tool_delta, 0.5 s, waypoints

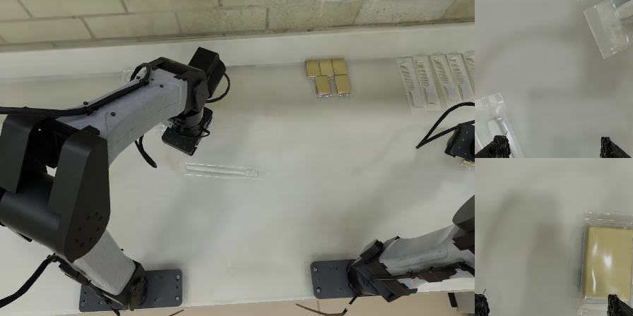R 490 642 290, 23 87 43, 90 -2 -44, 62. L -123 638 313, -16 98 11, 42 -3 91, 47. Camera 702, -2 92 39, 100 2 0

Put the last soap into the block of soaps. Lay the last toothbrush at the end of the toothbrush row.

R494528494502501501501 L473476480506495481501
